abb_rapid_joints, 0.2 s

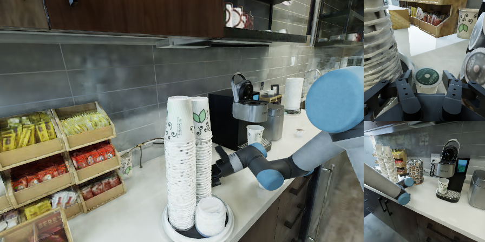R joints -200 -56 110 -157 -22 -76, 676 137 49, 40 84 -36, 90 -43 0, 52. Camera 164 510 516, 81 -51 -31, -55 -83 -6
MoveAbsJ [-200.3,-55.8,109.8,-157.0,-21.8,-76.0], vmax, fine, tool0;
g_MoveTo 51.7;

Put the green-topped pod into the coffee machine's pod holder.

MoveAbsJ [-200.1,-55.6,109.5,-156.9,-21.5,-76.2], vmax, fine, tool0;
g_MoveTo 52.0;
